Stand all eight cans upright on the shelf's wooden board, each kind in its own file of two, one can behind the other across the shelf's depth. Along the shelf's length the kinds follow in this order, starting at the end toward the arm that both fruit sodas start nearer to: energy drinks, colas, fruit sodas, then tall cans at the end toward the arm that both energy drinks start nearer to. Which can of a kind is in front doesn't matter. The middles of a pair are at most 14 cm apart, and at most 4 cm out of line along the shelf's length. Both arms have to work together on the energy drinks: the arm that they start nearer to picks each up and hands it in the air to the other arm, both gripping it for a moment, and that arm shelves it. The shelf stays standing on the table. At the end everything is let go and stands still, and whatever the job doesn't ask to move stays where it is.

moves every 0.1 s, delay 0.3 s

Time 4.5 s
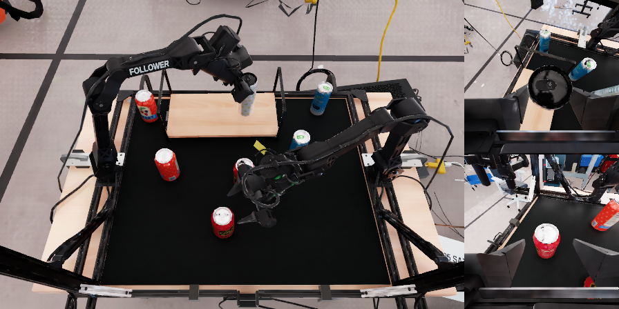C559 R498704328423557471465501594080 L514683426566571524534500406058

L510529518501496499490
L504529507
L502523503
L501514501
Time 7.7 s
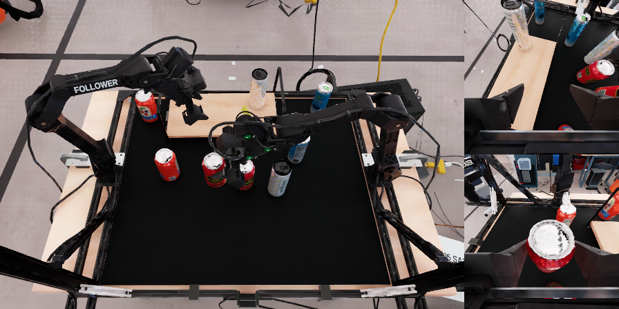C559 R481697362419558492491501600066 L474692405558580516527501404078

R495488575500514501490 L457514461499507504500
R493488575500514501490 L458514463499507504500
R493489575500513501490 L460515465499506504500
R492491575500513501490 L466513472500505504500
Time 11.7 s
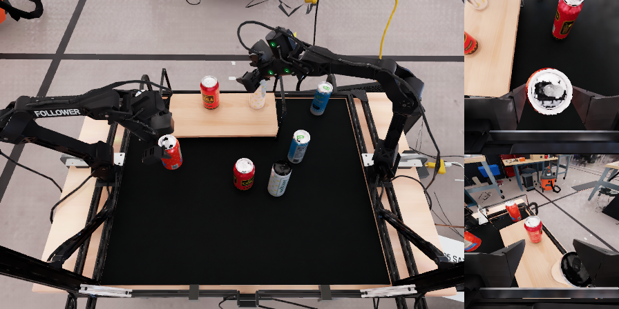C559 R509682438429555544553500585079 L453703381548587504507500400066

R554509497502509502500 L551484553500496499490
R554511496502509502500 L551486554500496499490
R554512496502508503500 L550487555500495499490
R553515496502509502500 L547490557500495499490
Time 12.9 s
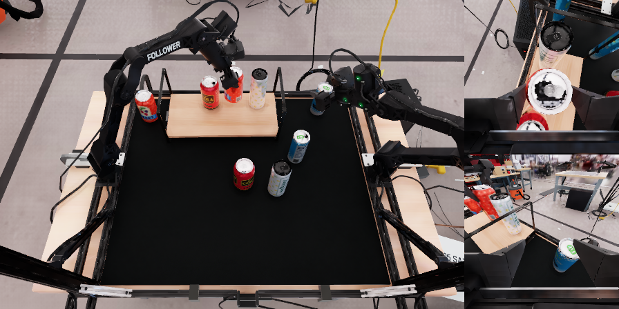C559 R571696434446545571579500561079 L501696442548587511523499403066

R512506499 L501510500
R504502499 L501502500
R502501500
hold
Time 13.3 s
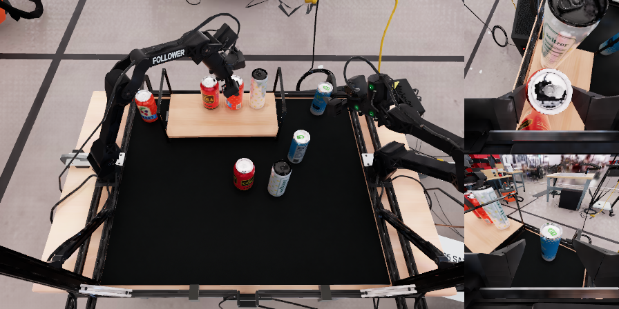C559 R584702433451543576584501554079 L502708443548587511523499403066

hold
hold
hold
R498507505 L499500500500499500514
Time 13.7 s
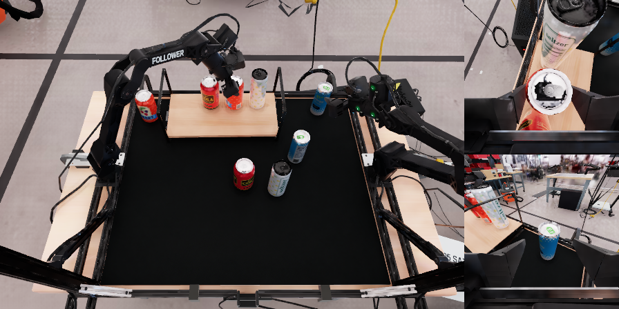C559 R585702433451542576584500554079 L502708443548587511523499403066

R496514511 L500500500500500500514
R493525517 L500501500500500500511
R491532521
R490533521 L497498499
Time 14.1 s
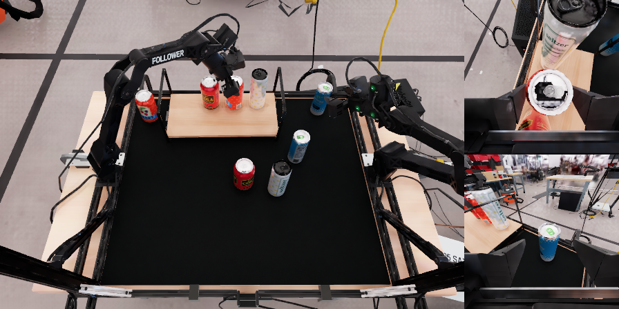C559 R585703434451541577584501553079 L502708443549587511523499403072

R490531519 L495493499
R492525514 L490484497
R494519510 L487476495
R497511506500500500460 L483469490
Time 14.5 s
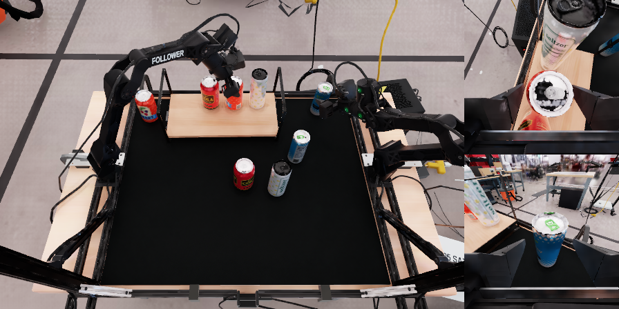C559 R582714441451542576585501553079 L502707443549587511524499403078

R498505503500500500460 L480466486500501500500
R499502501500500500471 L481465473500504500500
R500501501500500500486 L483466463500506500500
R500493499500500500486 L484470456500507500500
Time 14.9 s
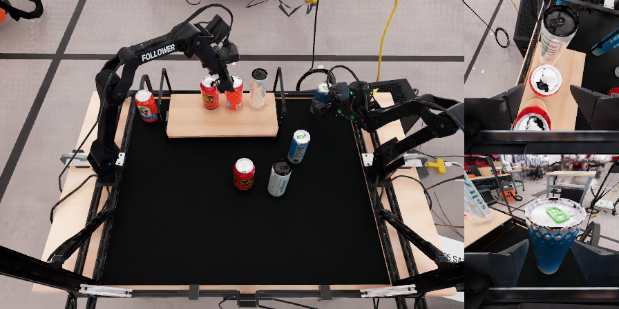C559 R579721445451542577584501554068 L497699441549587511524499403078

R500485499499500500486 L485472454500507500500
R495466497500498500490 L486474452500507501500
R490449495501497500490 L487475452500508501500
R477439486501492500490 L487477454500507500500
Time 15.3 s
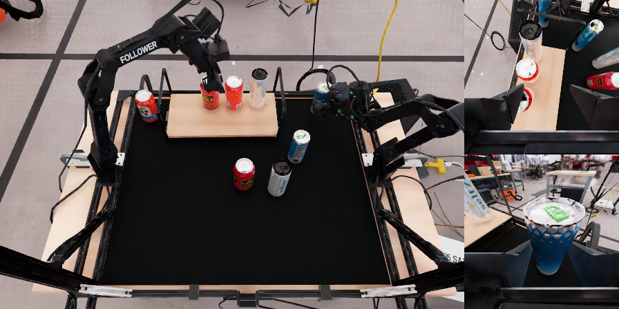C559 R579721445451543576584501554053 L489683426550586507516500401078

R468436479500488501490 L488477456500507500500
R461437474501485501490 L490481463500506500500
R459440473501484501490 L492485470500505500500
R455445471500483500490 L495491481
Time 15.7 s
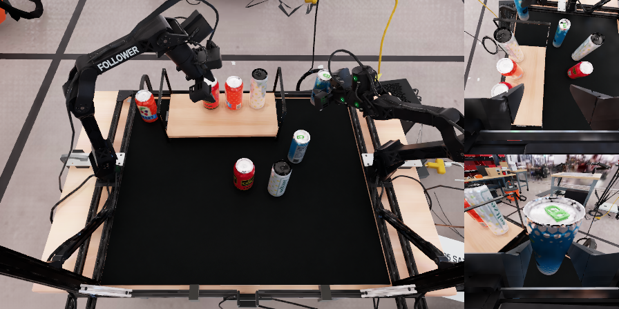C559 R573701442446543572580500560053 L485673407550587502504500400078

R452447470500482500490 L497493488500502500500
R443461468500481500490 L498497495
R438473468501481501490
R433492468500481501490
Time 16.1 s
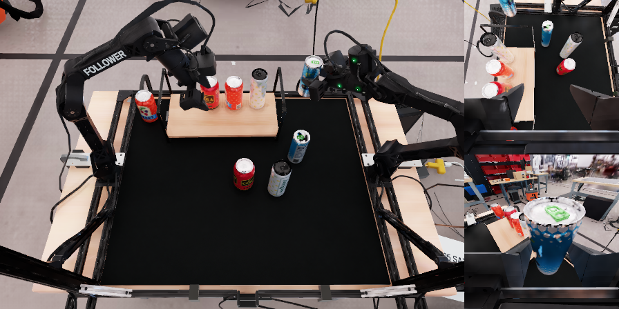C559 R558681433432542560567500574053 L482668396550587499499500400078

R433504468500481501490
R433517468500481500490
R435521468501481500490
R436524469501482501490
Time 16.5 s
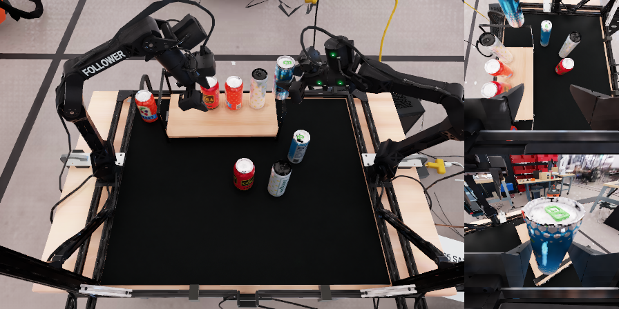C559 R530671418418542538542501591053 L481667395549587499498499400078

R436524469500482501490
R444523473500484501490
R452520476500486501490
R467512484500491501490
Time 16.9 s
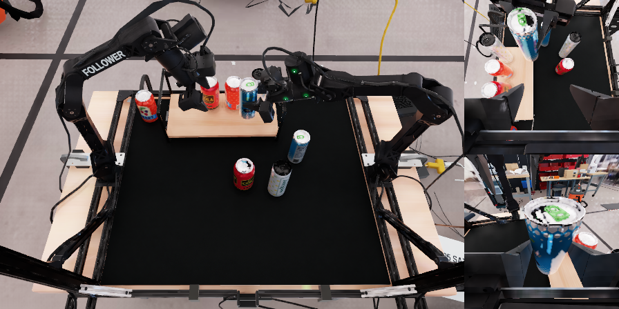C559 R504681405411543515517501598053 L481667395550587499498500400078

R479507489500494501490
R491502496500497501490
R497500499
hold
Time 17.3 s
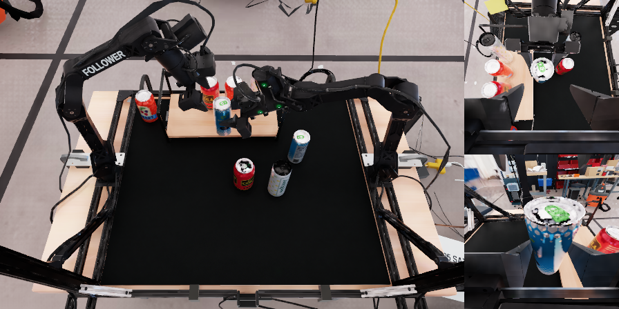C559 R488689397410543500501502600053 L481667395550587499498500400078

R499497500
R499497500
R499497500
hold
hold
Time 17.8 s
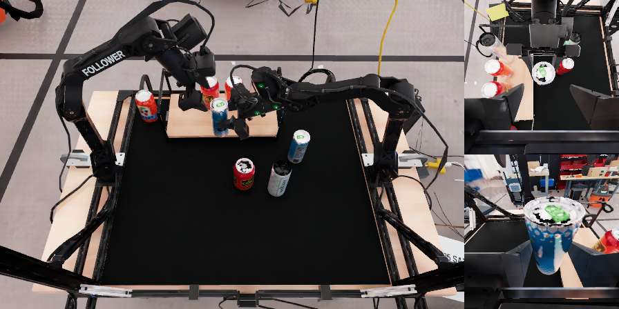C559 R485690396409542498499502600053 L481667395550587499498500400078

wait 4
L505507501
L510514503
L515524503
L517530502
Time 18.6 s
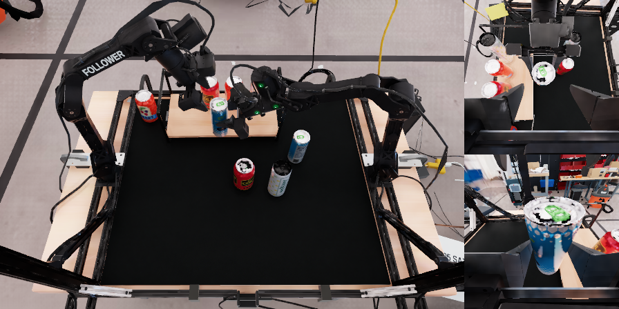C559 R485689396409542498499502600053 L481667395550587499498500400078

L516528501
L513522500
L508513500500499500460
L504508500500499500460
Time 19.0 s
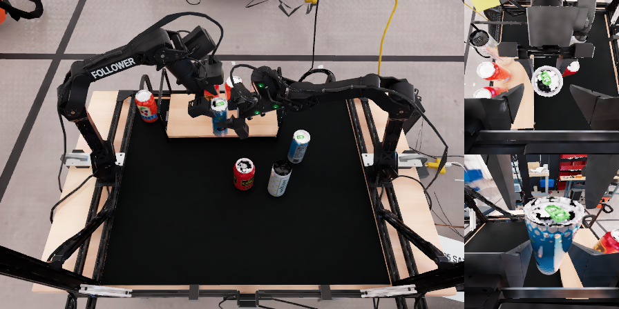C559 R485689396409542498499502600053 L487677396550587499498500400078

L502503500500500500471
L500502500500500501485
L500501500500500501485
L500501500500500500485
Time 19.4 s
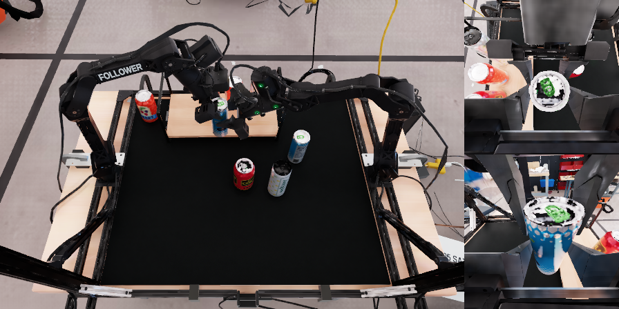C559 R485689396409542498499502600053 L490681396550587499498500400053

hold
hold
hold
hold
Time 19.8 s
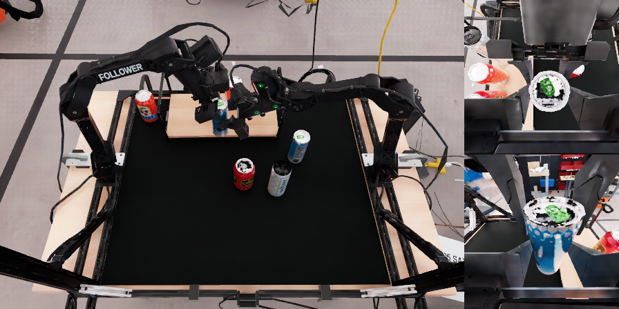C559 R485689396409542498499502600053 L490682396550587499498500400053

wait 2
R501501500500500500528
R500500500500500500528
R504500500500500500522
R509503500
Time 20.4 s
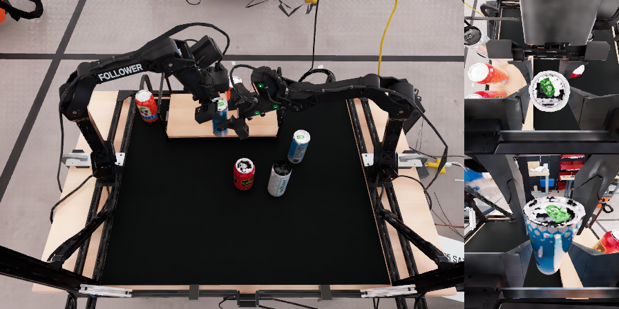C559 R485689396409542498499502600053 L490682396550587499498500400053

R520505499 L500492500
R528505499 L500485500
R538505497500500498500 L493480507
R543506495500499496500 L486479515
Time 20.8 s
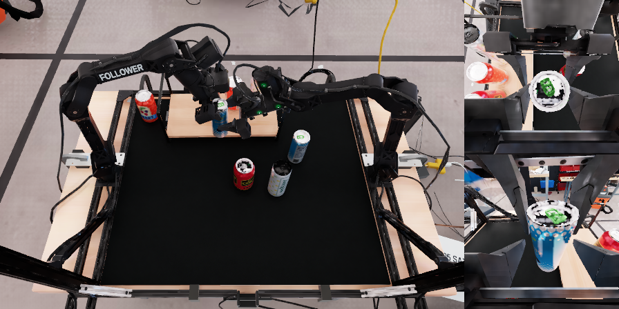C559 R488688396409541498499502600079 L490682396549587499498500400053

R546506485500498491500 L473488530500498500490
R547508476500497487500 L464497540
R545508467500496483500 L458508548499498501490
R543509463501496481500 L457513550500498500490
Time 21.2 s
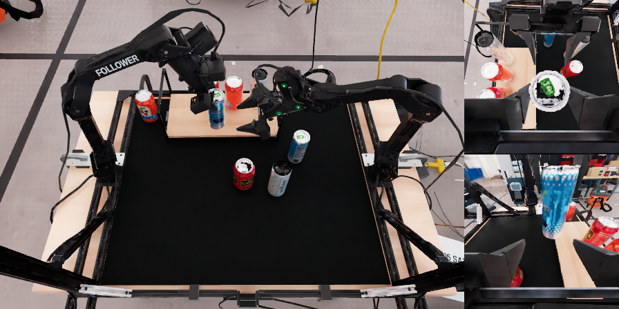C559 R503689394410544497498502600079 L486675401550587499499500400053

R541508460501496480500 L459519552500498500490
R540507459501495479500 L462522553500498500490
R537507461501496480500 L470528552500498500490
R535508465502496482500 L478534549
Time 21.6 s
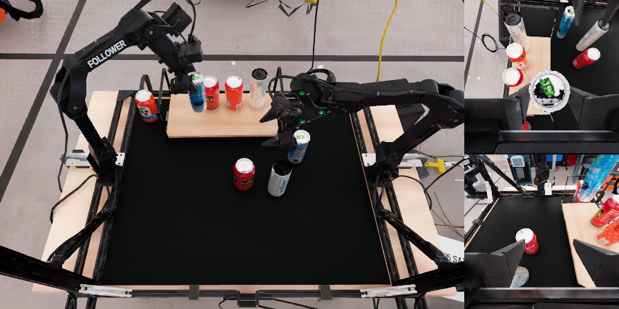C559 R518691383420560493493502600079 L472677417550587500502499400053

R527508472502497486500 L489538533500499500490
R522507477501497488500 L496538518
R514506485501499492500 L500531506
R509505491501499495500 L500525502
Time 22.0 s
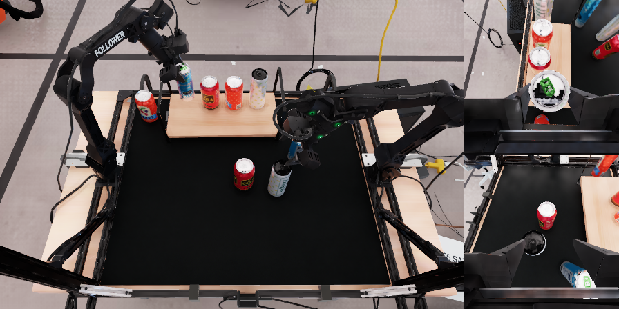C559 R535693366442581491487501599079 L458690440550587502505499400053

R504503497 L500516501
R502502499 L500512500
L500506500
L500502499
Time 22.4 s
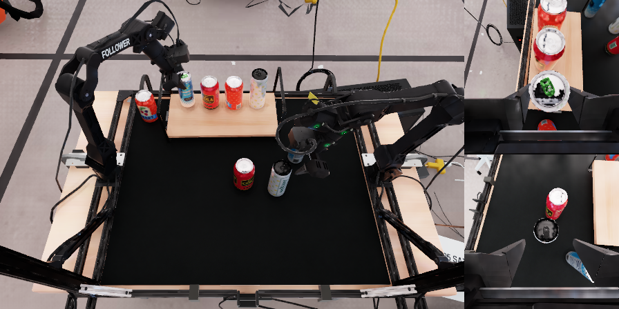C559 R540695361450586491485501599079 L458701443550587502506499400053

hold
hold
hold
R496509498 L500500500499500500514
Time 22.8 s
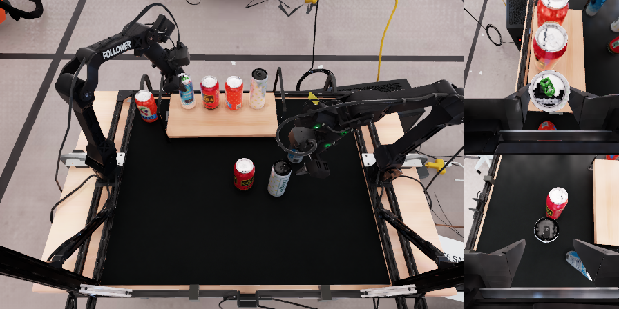C559 R540695361450586491485501599079 L458703443550586502506499400053

R492517498 L500500500500500500514
R487525497 L500500500500500500511
R483530497
R485528498 L498496500
R488523498 L495493500
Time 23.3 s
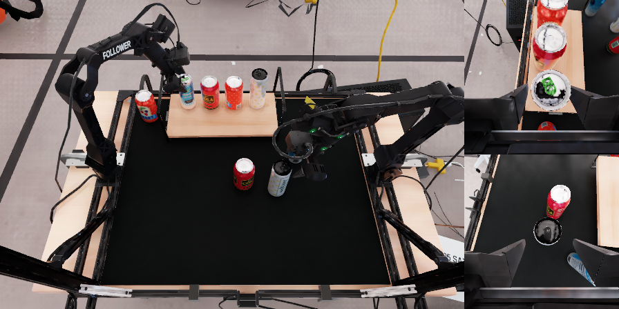C559 R538699360450586491484501599079 L458703442550586502506499400065

R492514499500501500463 L490484500
R496508499500500500463 L486477499
R499502500500500500475 L482472497500498500514
R500501500500500500486 L477472496500497500514
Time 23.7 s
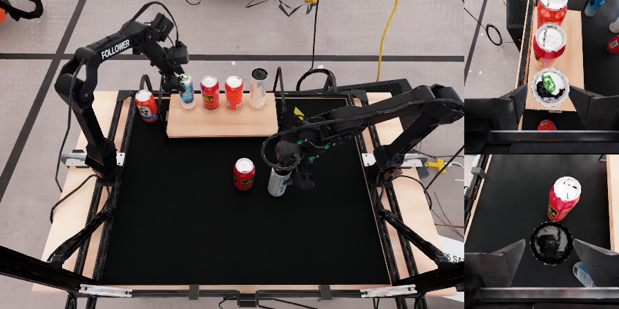C559 R533709359450586491484501599074 L457701443550586502506499400065

R500495500500500499486 L470477494500492498509
R500488500500500499486 L463483492500487496500
R499473505500501500490 L457495488501481496500
R498463509500502501490 L454502487501477495500
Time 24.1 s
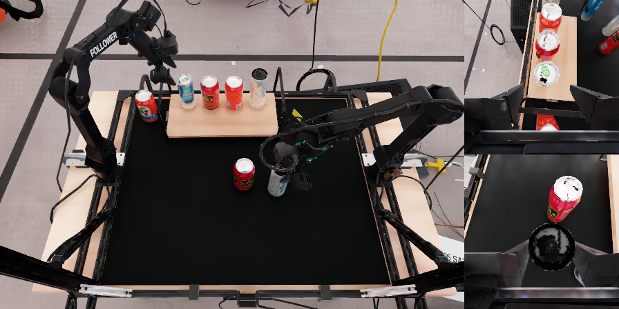C559 R532710359450586491485501599057 L449690442551586504509499400078

R493459527500507502490 L455515486502475495500
R489463542500512501490 L458524486503474495500
R486469557500516501490 L467529487503476495500
R485474563500517501490 L473528489503477496500
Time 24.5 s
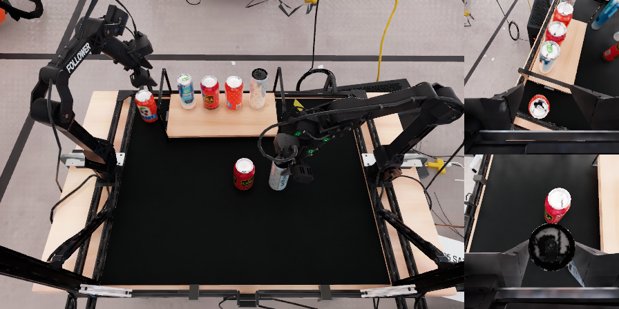C559 R531700362451587493488501599057 L431689437553583519536499407079

R486480566500517501490 L480525491502482497500
R486482567500518501490 L484521492502485498500
R487486566500518501490 L490514495501490498500
R488489566500518501490 L494508497501494499500
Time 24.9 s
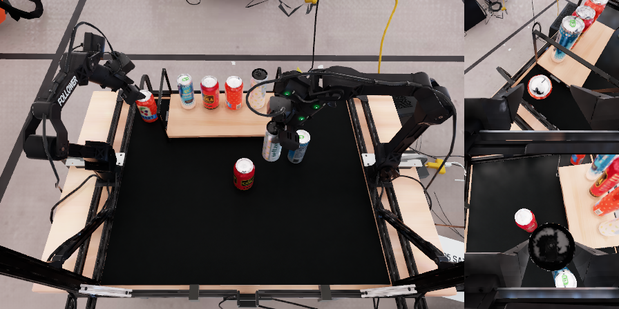C559 R526689385450587503509501600057 L418699432548578539564500423079

R491500556500515500490 L498503499
R494508546500512500490 L500502499
R496520527500507501490
R497527515501504501490
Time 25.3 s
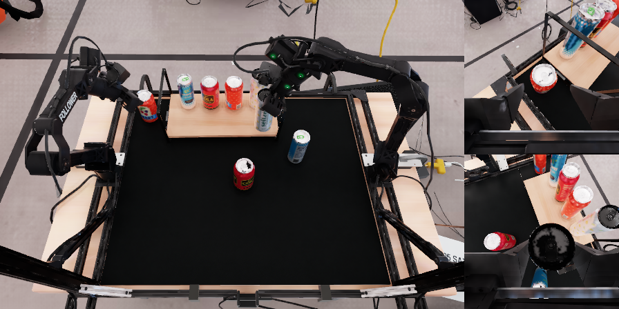C559 R521685411452586515533502594057 L415704430544577547573499432079

R498527504
R499522501
R499514500
R499508501
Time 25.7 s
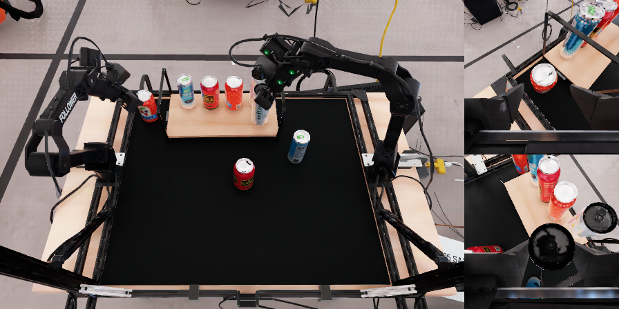C559 R519694421454587520541502591057 L415704430544577547573500432079

R499502501
hold
hold
hold
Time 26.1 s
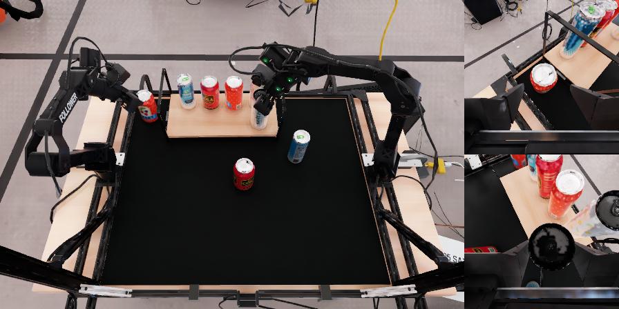C559 R519699421453586520542501591058 L415704430544577547573500432079

hold
R501500500500500500515 L503508504
R500500500500500500515 L505516509
R500500500500500500512 L510524513
L512528515
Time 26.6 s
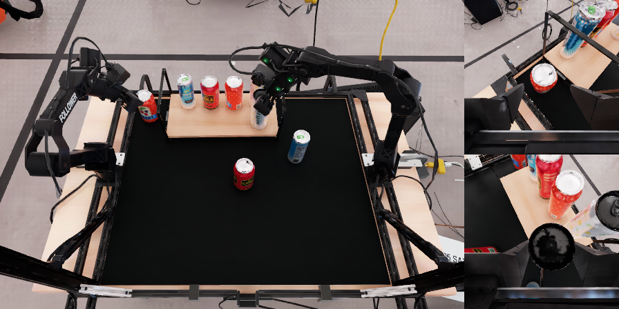C559 R519699421453586520542501591058 L415705430544577547573500432079

R502496499 L512526513
R504492497 L509521511
R510481495 L506513507500500500471
R515473492 L503507504500500500471
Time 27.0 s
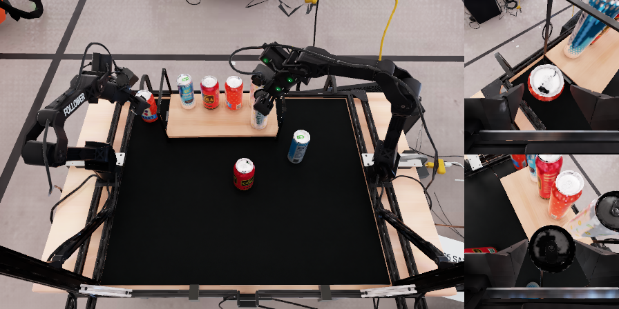C559 R519699421453586520542501591071 L419714435544577547573500432079

R520472489500498502509 L502502501500500500482
R522475488501497503509 L501502500500500500485
R528486483503494506506 L500494499500501500485
R534494479504490510500 L500487499499501500485
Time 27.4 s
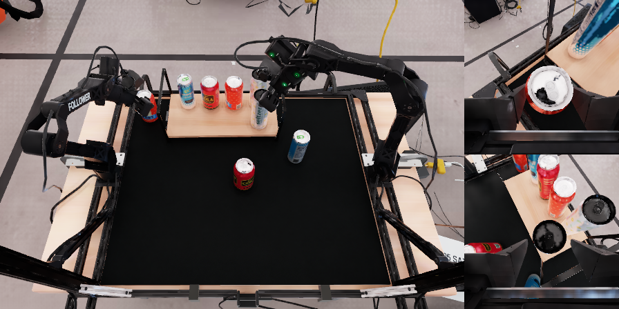C559 R524691419453586520542501591072 L421718438544577547574500432066

R538506474505486514500 L500466498
R539511473505485516500 L500448497
R539520472504484517500 L501433493
R540523471504483519500 L502428489
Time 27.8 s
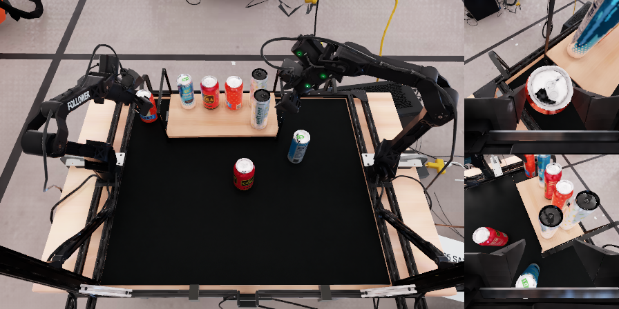C559 R536686412442579518532502595079 L420715437543578546574499432066

R538525471503483519500 L508426487
R535524473502484517500 L513427485
R528520478501486514500 L525441485501501499490
R522517482500489512500 L536455486
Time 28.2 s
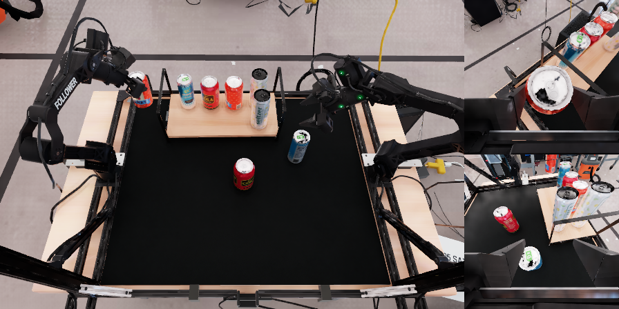C559 R552693401421561507510502599079 L421690434543578546573499432066

R514511488500493508500 L553475486
R509507492499496504500 L564487486501501500490
R504503497 L570504487
R501501499 L570511489501501499490
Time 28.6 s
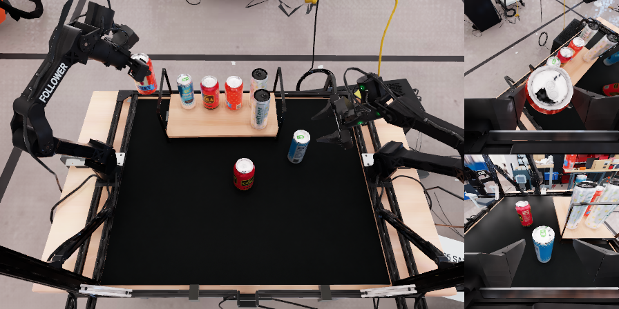C559 R562700393411546494494502600079 L430670430544577546572500431066

L569520491
L568523493501501499490
L567528495
L566530496
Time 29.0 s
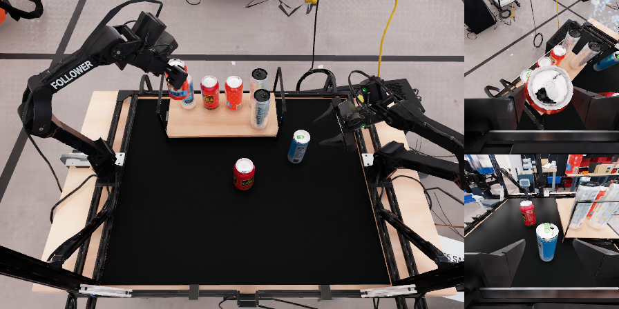C559 R564702391410542490490502599079 L461672423544578545571501429066

L562536498501501499490
L559538500
L541541502
L525541502
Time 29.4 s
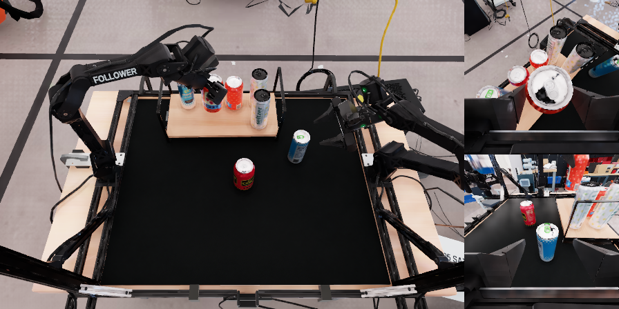C559 R564702391410542490490502599079 L487685421544578545570502428066

L510532502
L504525501
L502514500
L501509500
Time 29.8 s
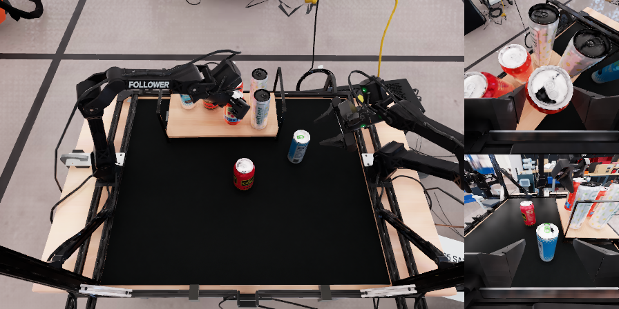C559 R564702391410542490490502599079 L501702421544578545569502428066

hold
hold
hold
hold
